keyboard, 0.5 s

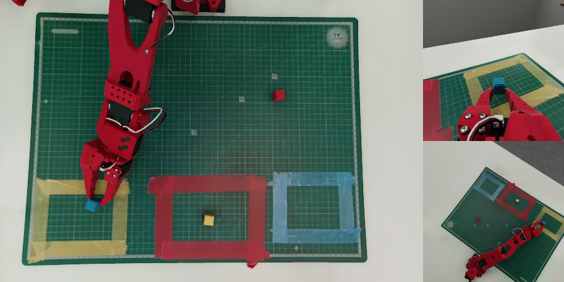R -169 382 -70, -38 36 -85, -91 1 41, 16. Camera 420, 2 100 6, 100 -2 0

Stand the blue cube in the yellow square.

> a20 f12 s10 e2 x16
